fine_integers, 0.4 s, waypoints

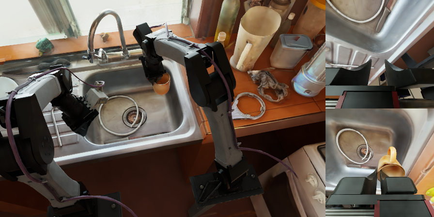R 436 -61 209, 31 6 -95, 11 -99 -2, 7. L 277 231 203, 0 -21 -98, -85 -51 11, 42. Camera -116 13 907, 51 -11 -85, -20 -98 0
43604,-6070,20936,-30579,-1686,-4849,665,27735,23119,20328,25715,-14477,1556,4243

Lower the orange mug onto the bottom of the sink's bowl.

42716,-4433,14682,-30727,-1753,-5093,0,28621,26180,26507,27145,-12768,3159,4241
